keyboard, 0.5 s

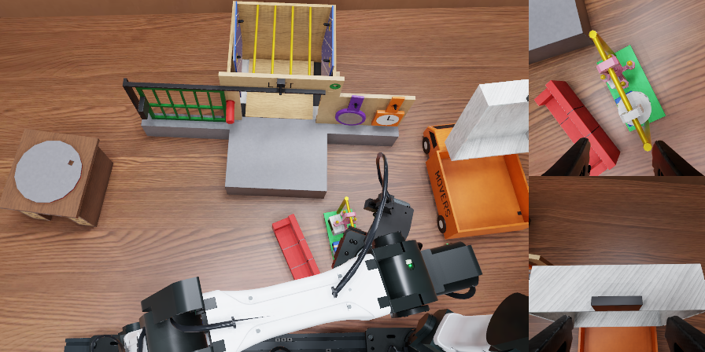R 417 562 317, -7 77 64, 99 0 11, 59. L 151 723 133, -2 89 45, 94 17 -29, 36. Camera 893, 0 94 33, 100 0 0

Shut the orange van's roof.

L> a13 f2 w8 k4 e19 j8
